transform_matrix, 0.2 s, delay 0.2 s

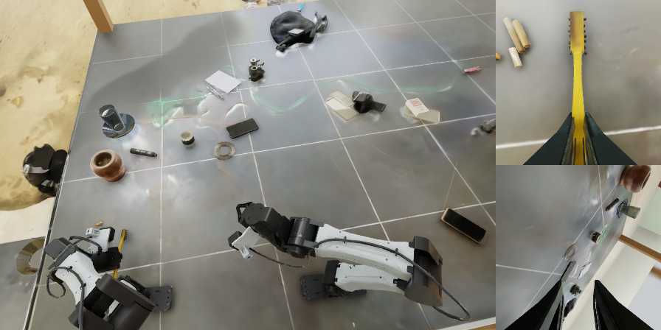R 199 -39 303, 65 50 -57, 20 62 76, 30. L 133 396 144, 37 -9 -93, 7 -99 13, 10. Camera -121 -50 1047, 54 -2 -84, -7 -100 -2
right matrix: -0.731 0.196 0.653 0.199 0.608 0.620 0.495 -0.039 -0.308 0.759 -0.573 0.303; gripper: 0.030
left matrix: 0.927 0.074 0.368 0.133 0.116 -0.989 -0.093 0.396 0.357 0.128 -0.925 0.144; gripper: 0.010

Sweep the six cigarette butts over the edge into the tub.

right matrix: -0.732 0.196 0.653 0.199 0.608 0.621 0.494 -0.039 -0.309 0.759 -0.574 0.302
left matrix: 0.931 0.071 0.358 0.131 0.114 -0.988 -0.102 0.396 0.346 0.135 -0.928 0.142; gripper: 0.000
